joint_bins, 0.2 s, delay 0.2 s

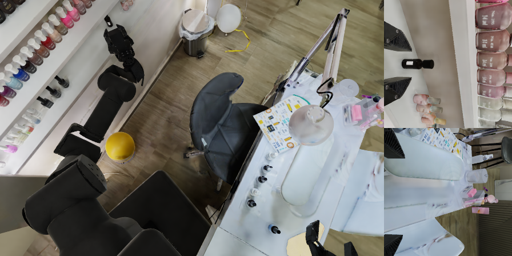R joints 3 -19 -20 -140 -3 77 37, 485 -331 210, 80 22 -56, 27 -96 0, 108. L joints 2 30 25 -91 41 13 58, 364 768 189, 20 96 -20, 98 -21 0, 43. Camera 223 78 977, 15 19 -97, 77 -64 0

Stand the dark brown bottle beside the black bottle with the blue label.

128 128 128 128 128 128 128 255 117 135 128 149 128 124 117 104
